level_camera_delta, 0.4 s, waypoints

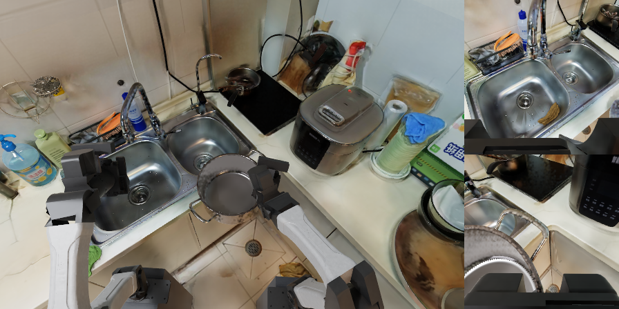R 108 803 419, 10 61 79, 98 10 -19, 9. L -329 667 362, -6 65 76, 100 0 8, 49. Camera 952, 0 82 57, 100 0 0

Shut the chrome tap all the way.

R650512425495532500491 L508505510500502502499
